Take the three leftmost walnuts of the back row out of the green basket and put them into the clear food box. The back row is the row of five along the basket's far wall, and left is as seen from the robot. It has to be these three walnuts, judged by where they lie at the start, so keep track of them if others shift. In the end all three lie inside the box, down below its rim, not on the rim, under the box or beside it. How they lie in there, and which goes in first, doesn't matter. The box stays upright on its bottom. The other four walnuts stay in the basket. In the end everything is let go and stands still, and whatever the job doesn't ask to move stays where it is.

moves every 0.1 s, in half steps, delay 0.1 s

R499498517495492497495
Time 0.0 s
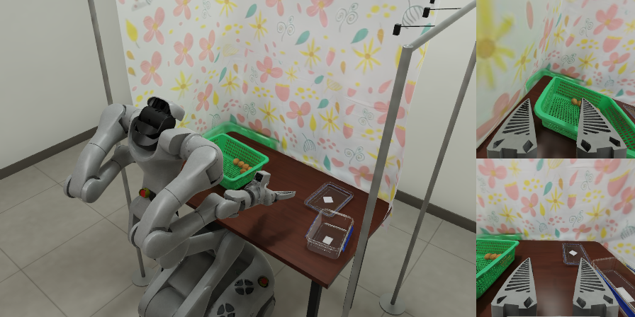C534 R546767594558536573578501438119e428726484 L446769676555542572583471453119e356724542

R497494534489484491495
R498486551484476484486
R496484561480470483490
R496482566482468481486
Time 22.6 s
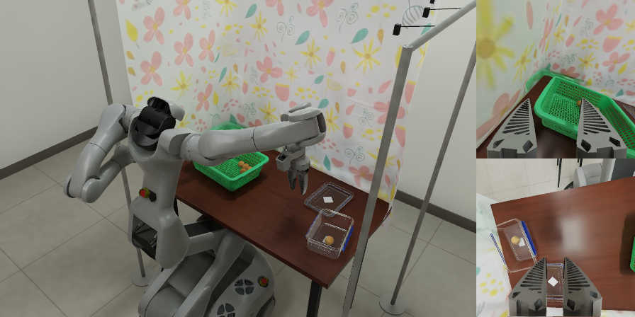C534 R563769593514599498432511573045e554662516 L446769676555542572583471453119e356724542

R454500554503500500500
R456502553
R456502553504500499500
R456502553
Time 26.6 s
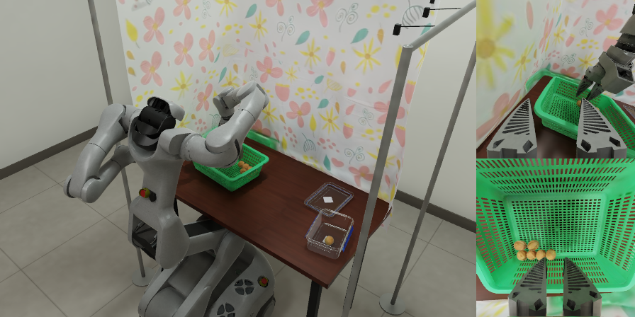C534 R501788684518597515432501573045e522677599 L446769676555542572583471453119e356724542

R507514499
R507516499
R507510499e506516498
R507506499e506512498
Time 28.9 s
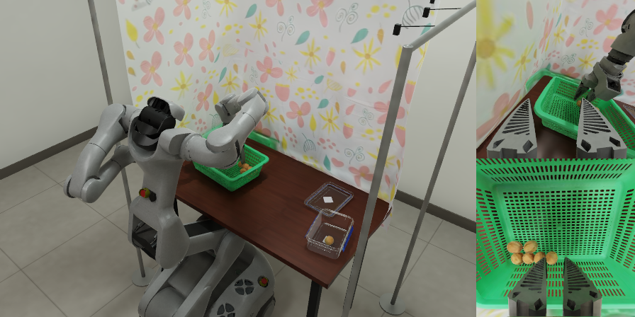C534 R503797685519597515432502573045e522684600 L446769676555542572583471453119e356724542

R498510501
R498508504
R497510505
R497508503
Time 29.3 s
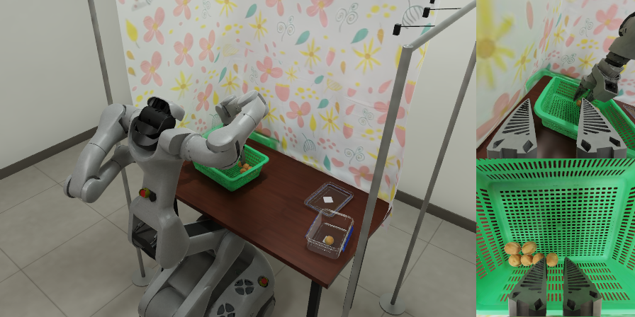C534 R503798685519597515432502574045e522687600 L446769676555542572583471453119e356724542

R497510503
R500510503
R500512503
R503512503500498500496
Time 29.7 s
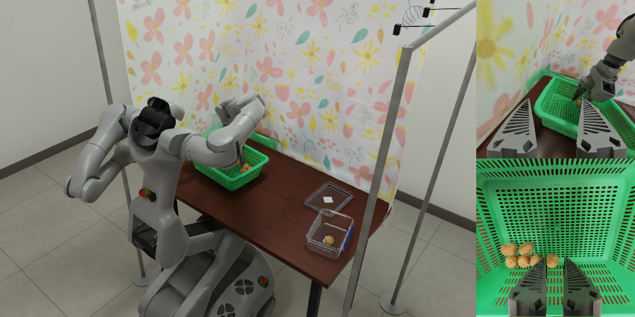C534 R503800686519597515432502574045e521688600 L446769676555542572583471453119e356724542

R501512502
R501508502500500500494
R502504499e503512497
hold
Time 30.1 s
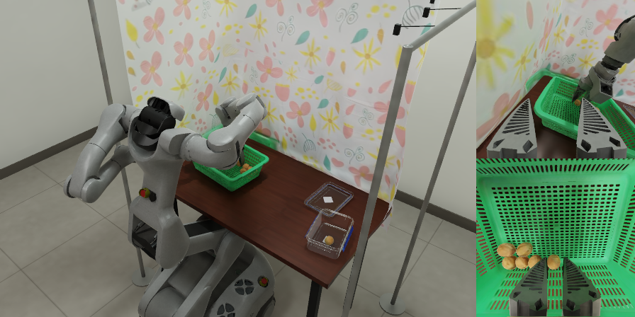C534 R503801686519597515432502573040e521690600 L446769676555542572583471453119e356724542

hold
hold
hold
R498498501500500500461
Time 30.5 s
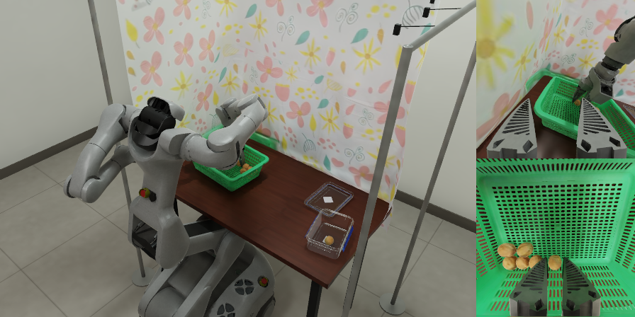C534 R503802686519597515432502573039e521691600 L446769676555542572583471453119e356724542

R498498501500500500461
R498500501500500500469
R498500501500500500469
R498500501500500500469
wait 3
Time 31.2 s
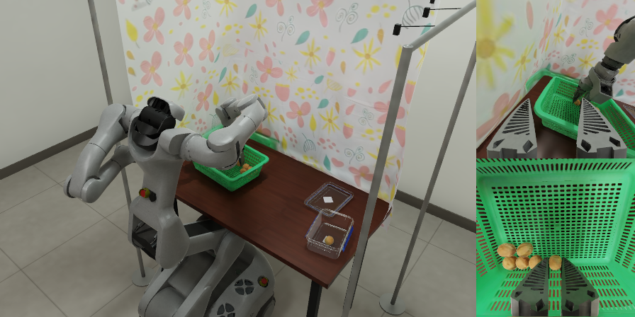C534 R503802686519597515432502573032e521690600 L446769676555542572583471453119e356724542

hold
R495470494
R489440491
R491404484
R495386478
R512386464
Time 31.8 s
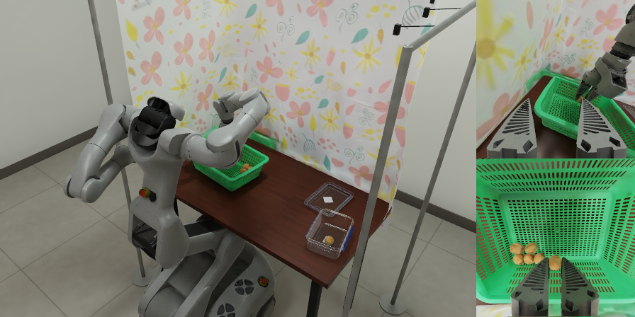C534 R500790683518597514432502573032e524682598 L446769676555542572583471453119e356724542

R524396451500502500490
R536422446497502500490
R540444448
R543466446497500500490e531440453
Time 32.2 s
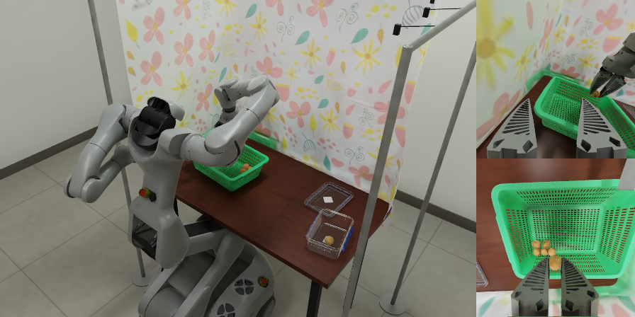C534 R504773673518598513432503573032e531668591 L446769676555542572583471453119e356724542

R547476445496502501490e528442453
R552482446
R550490445498502501490
R553496442497500503490
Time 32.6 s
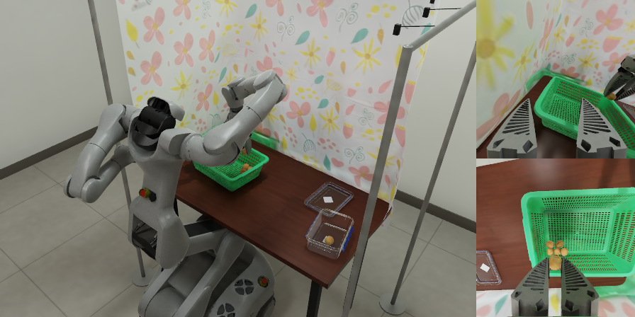C534 R512769662517598510432504573032e537659583 L446769676555542572583471453119e356724542

R553496445496500501490
R552496443e524474451
R552496443496502501490e523474449
R550494445
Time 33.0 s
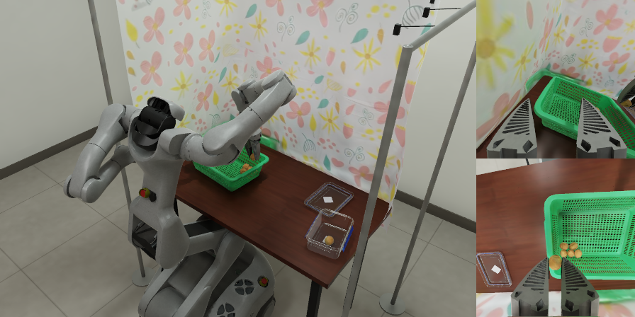C534 R521769651516598507432506573032e544655573 L446769676555542572583471453119e356724542

R552496446498500501490
R549496443496500501490
R549496443
R550498442496502501490
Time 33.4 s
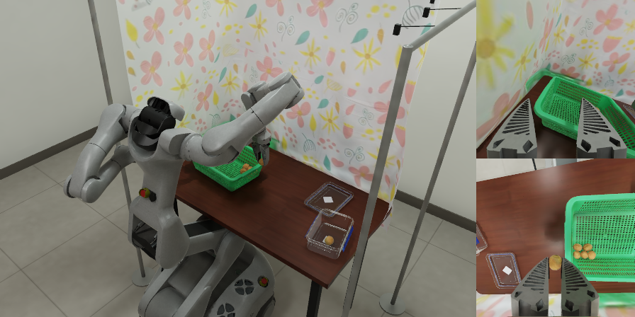C534 R531769640516599505432507573032e548653563 L446769676555542572583471453119e356724542

R549498443
R549496443497500503490
R546498443
R547498445497500503490
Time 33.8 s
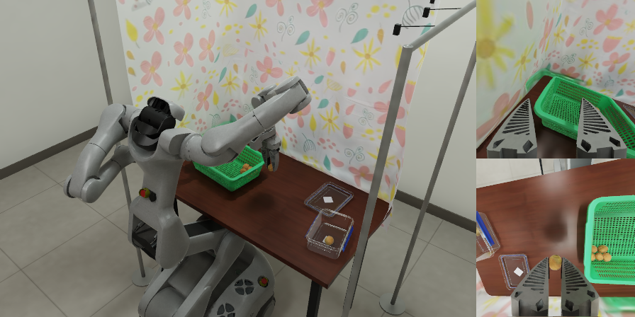C534 R540769629515599502432509573032e552653553 L446769676555542572583471453119e356724542

R545498444
R547498445496502501490
R546498443
R549500443496502501490
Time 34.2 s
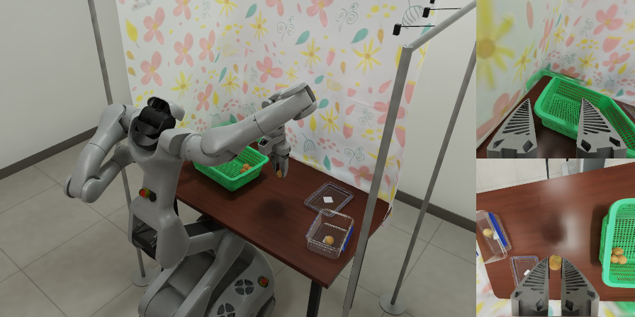C534 R549769618514599500432510573032e554654542 L446769676555542572583471453119e356724542

R546500443
R549500443
R546500443497500503490
R545500444e500506456
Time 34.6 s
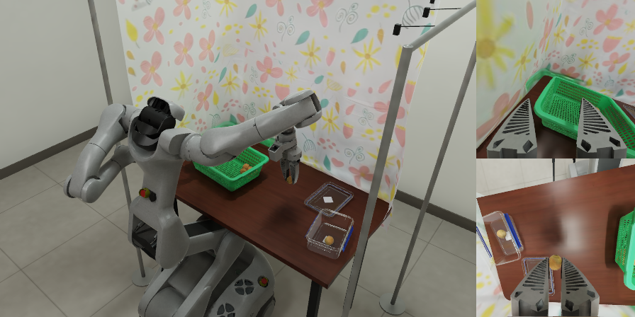C534 R559770607514599497432511573032e555656532 L446769676555542572583471453119e356724542

R547500445497502503490
R546498446
R546500446498502501490
R543502446
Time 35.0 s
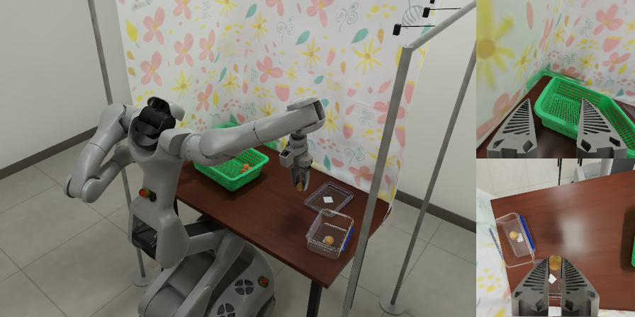C534 R568770596513599495432513573032e555658524 L446769676555542572583471453119e356724542

R543502446497500503490
R543502446e499536462
R545504444497500503490e499542462
R543504446
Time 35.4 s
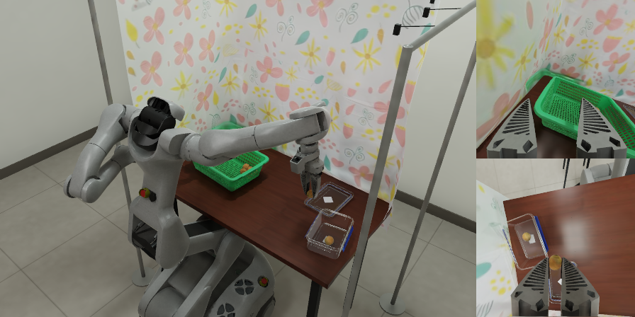C534 R578771585512599492432514572032e555663517 L446769676555542572583471453119e356724542

R542506444497502503490
R542508444
R542508444497502503490
R523506465
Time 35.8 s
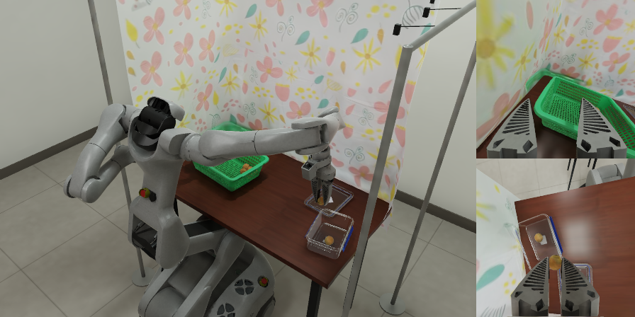C534 R587772574512599490432515572032e555668512 L446769676555542572583471453119e356724542

R518512469
R521520466
R520522465
R506514479
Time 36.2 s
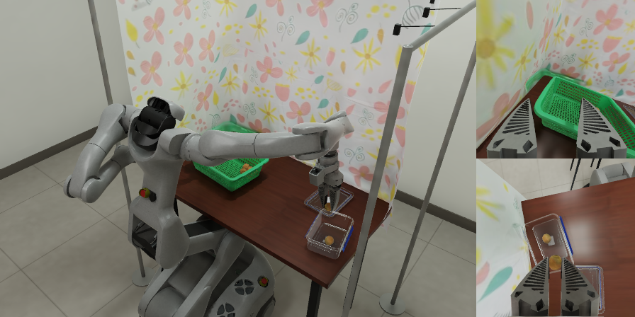C534 R593774567511599489433515572032e554671509 L446769676555542572583471453119e356724542

R502516490498500501490
R504520492
R504520492
R503516495
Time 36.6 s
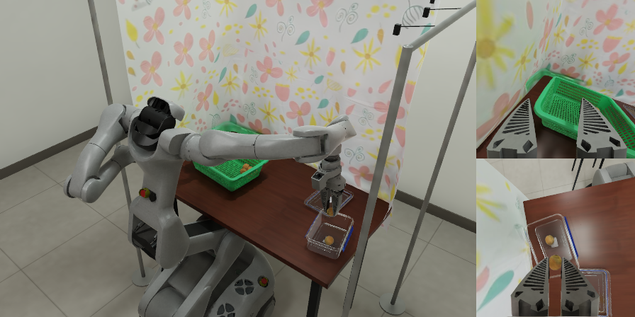C534 R594777565511599488432516572032e554674509 L446769676555542572583471453119e356724542

R502514496
R500514494
R500512497
R500512497
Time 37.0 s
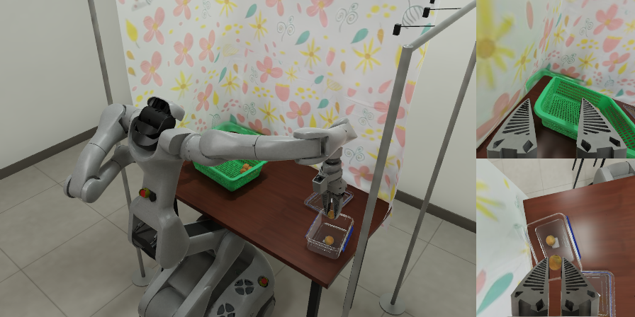C534 R595779564511599488433516572032e554675508 L446769676555542572583471453119e356724542

R500512497
R499508498
hold
hold
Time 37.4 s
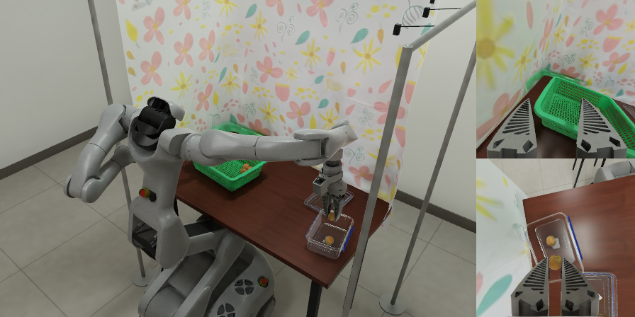C534 R595781563511599488433516572032e554676508 L446769676555542572583471453119e356724542

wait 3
R500520494
R501542489
R498558488
R499562493
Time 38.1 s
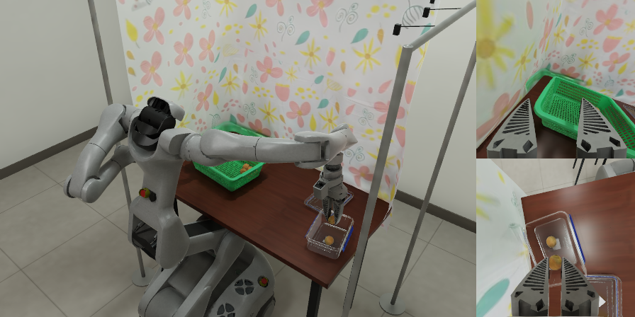C534 R596786562511599489433516572032e554678508 L446769676555542572583471453119e356724542

R501558492
R501554492
R502544493
R500538494
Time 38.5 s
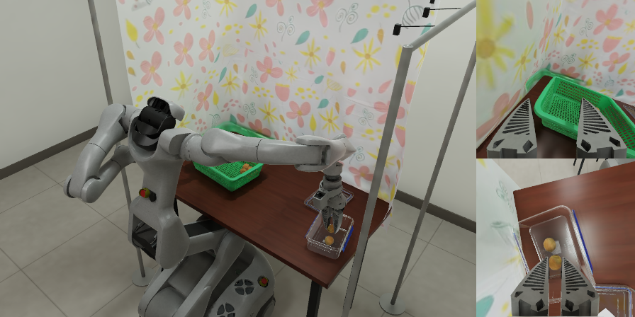C534 R596797561511599489432516572032e555682509 L446769676555542572583471453119e356724542

R500520497498500501516
R502508499498500501516
R501500502500500500515
hold
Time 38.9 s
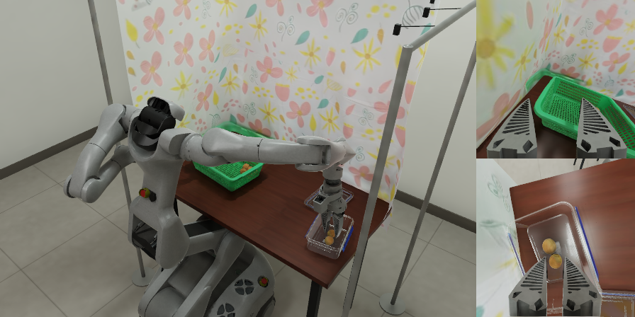C534 R597800560510599488433516572044e555683510 L446769676555542572583471453119e356724542

hold
hold
hold
R498464504
R495430507
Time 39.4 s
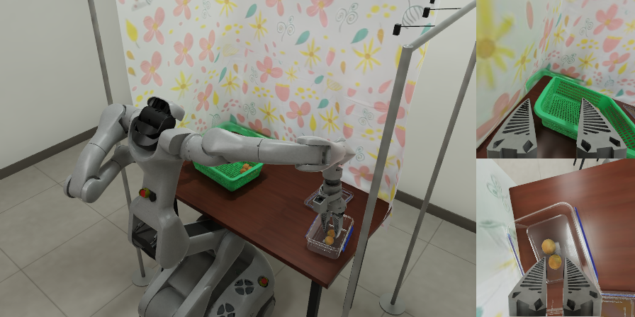C534 R597799560510599488433516572045e555682509 L446769676555542572583471453119e356724542

R481402518
R475392529
R469406544504498499500
R464426551
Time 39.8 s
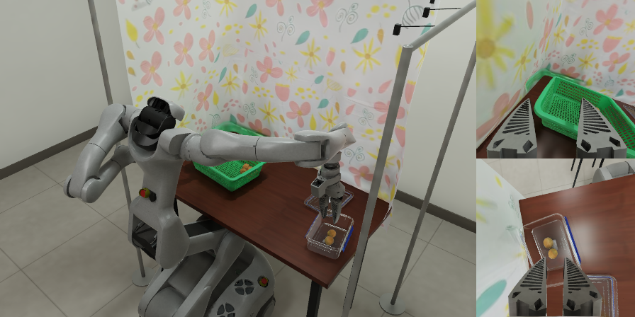C534 R593782564510599489433515572045e554676508 L446769676555542572583471453119e356724542

R458452553504500499500
R460468552503500497500
R457484552503500497500
R454490551504500499500
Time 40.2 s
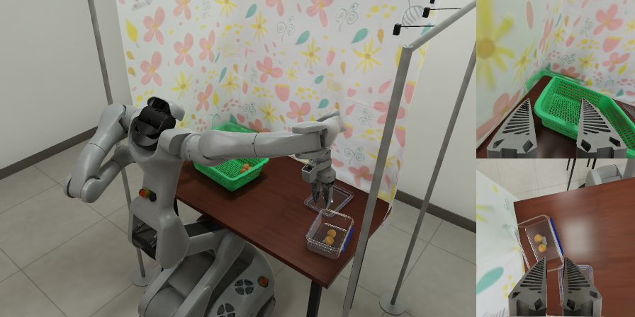C534 R585773575511599492433514572045e554670510 L446769676555542572583471453119e356724542

R454492554
R454492557504500499500
R453496555503498497500
R451498554504498499500
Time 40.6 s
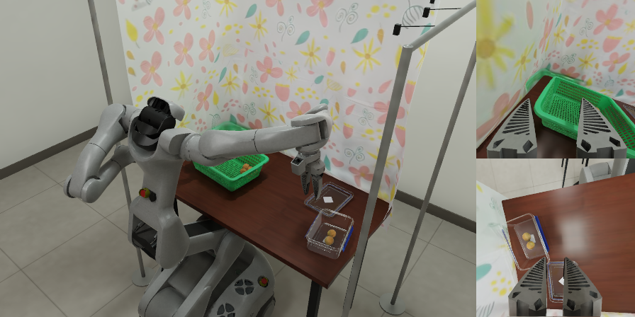C534 R576771586512599495433512573045e555666514 L446769676555542572583471453119e356724542

R450498552
R450498552503500500500
R450500552
R450500552503500500500
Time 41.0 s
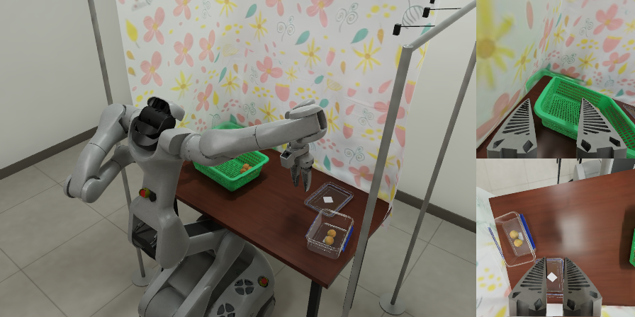C534 R567769598513599498432511573045e556662521 L446769676555542572583471453119e356724542

R450502552503500497500
R448502554e497470549
R448502554503500500500e494470555
R451502554
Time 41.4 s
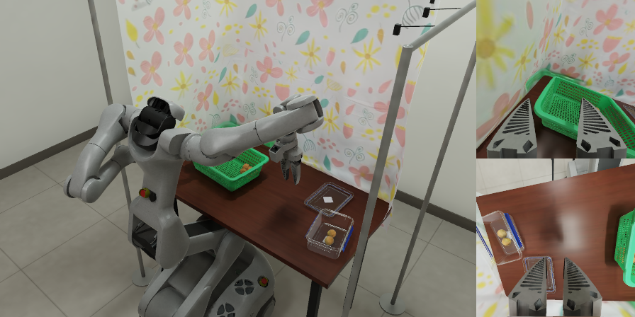C534 R558769608515599501433510573045e556658530 L446769676555542572583471453119e356724542

R451502554503498500500
R448504554503498500500
R447506552503500500500
R448506554
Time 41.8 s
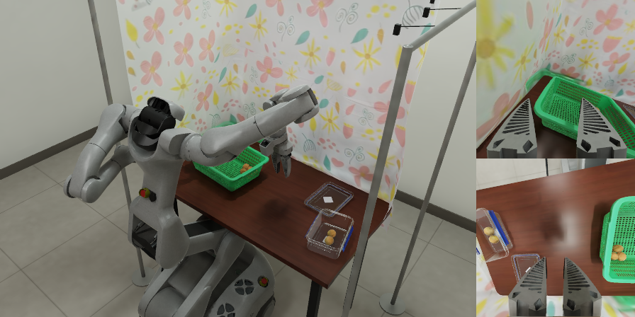C534 R549768620516599504432508573045e555654540 L446769676555542572583471453119e356724542

R450506552503500500500
R453506553
R448506554503500500500
R451508554
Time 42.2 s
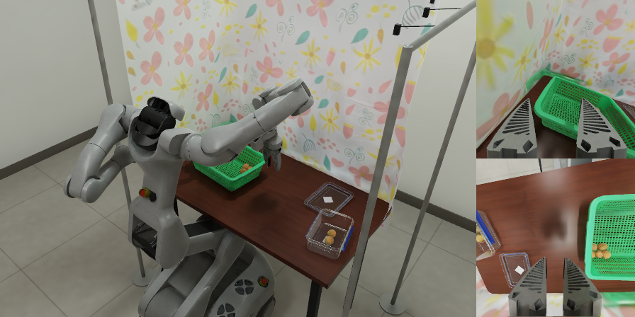C534 R539768631516599506432507573045e552653551 L446769676555542572583471453119e356724542

R450508552503500500500
R450506552
R448506554502500499500
R451506554503500497500
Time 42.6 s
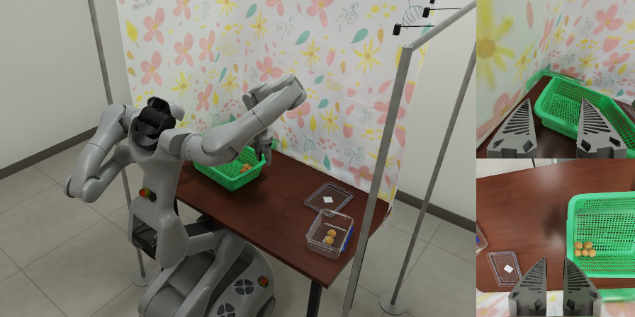C534 R530768642517598508432505573045e549653562 L446769676555542572583471453119e356724542

R452508551
R450506552503500500500
R450508552
R450508552503500500500
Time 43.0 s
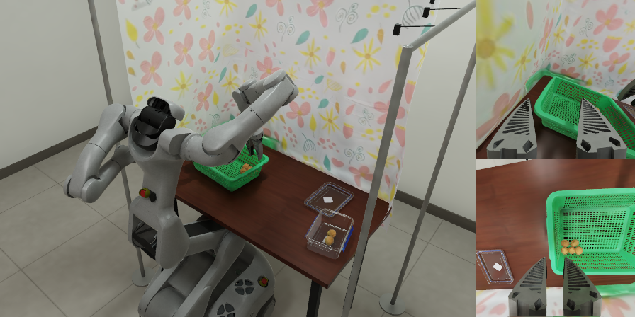C534 R521768654518598511432504573045e543655573 L446769676555542572583471453119e356724542

R450508552
R450510552502500499500
R453520553
R454528551503500500500
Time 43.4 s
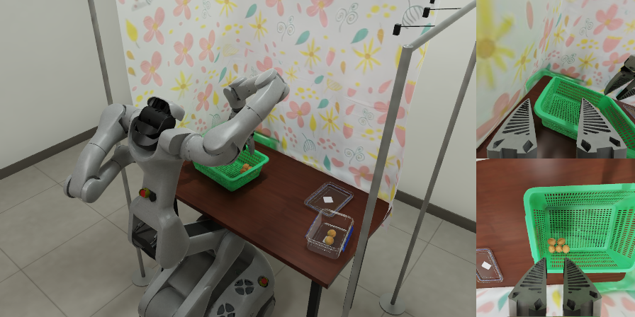C534 R512768665519597513432503573045e537658583 L446769676555542572583471453119e356724542

R463544546e465532545
R469556544e465538542
R485564528
R492562515
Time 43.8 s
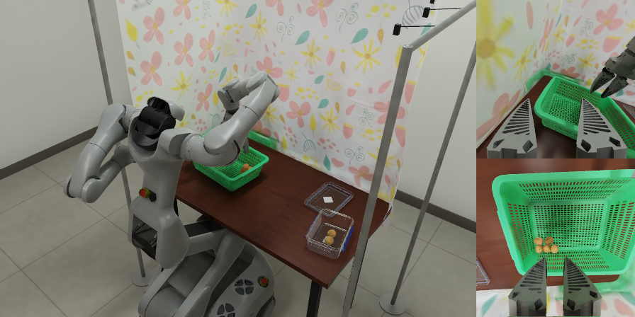C534 R507776675519597515432502574045e531664591 L446769676555542572583471453119e356724542

R499554508
R500534503
R502528499
R506528500
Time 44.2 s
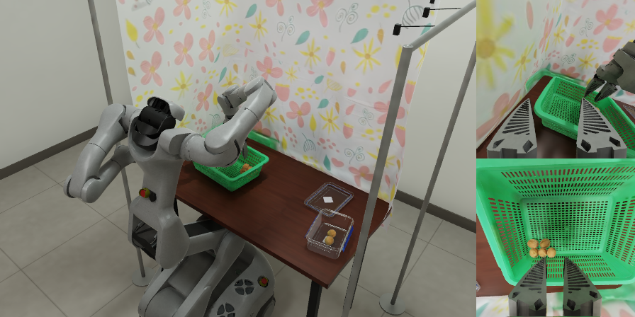C534 R506783677519597515432502574045e529670594 L446769676555542572583471453119e356724542

R504530499
R502526499
R502522499
R504520499
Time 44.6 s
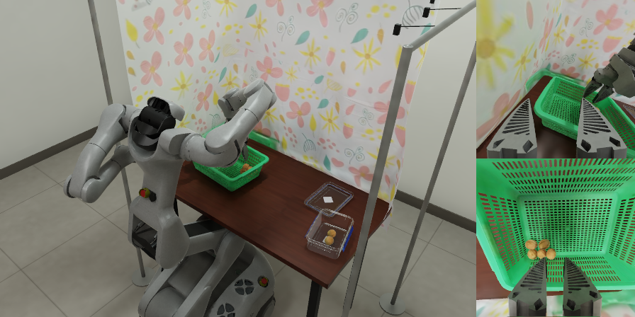C534 R507787678518597515432502574045e529672595 L446769676555542572583471453119e356724542

R504520499
R503518497
R503518497
R503514497
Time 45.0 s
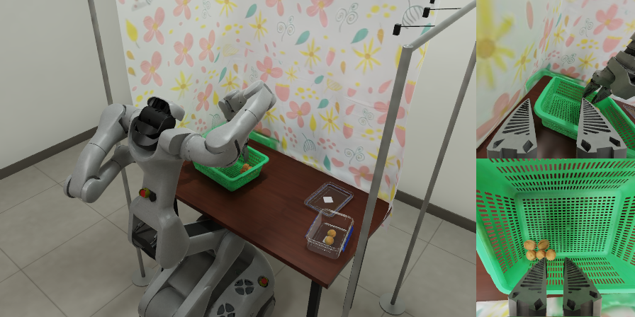C534 R507789678518597515432502574045e529674595 L446769676555542572583471453119e356724542

R500512497
R500508497
R502508496
R502506496
R502506496
R502506496
R502506496
R502506496
R500506497
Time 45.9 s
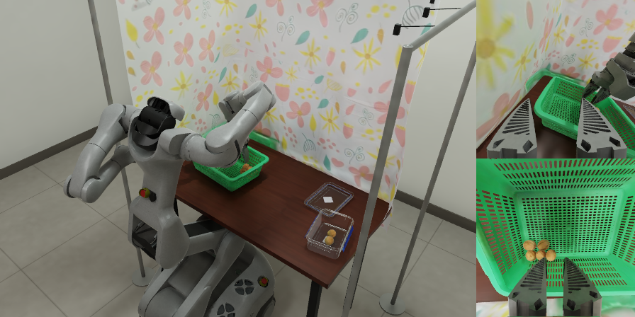C534 R507790678519597515432502574045e528675595 L446769676555542572583471453119e356724542

R499504498
hold
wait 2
R503506500
R503510500
